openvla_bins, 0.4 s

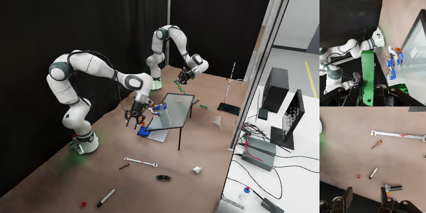R -186 130 1185, -32 94 5, 94 33 -6, 52. L 154 -215 1598, -80 52 -30, 35 81 47, 19. Camera 1122, 0 -80 -60

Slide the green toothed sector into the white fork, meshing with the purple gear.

130 111 147 123 100 121 150 99 137 107 128 102 139 0
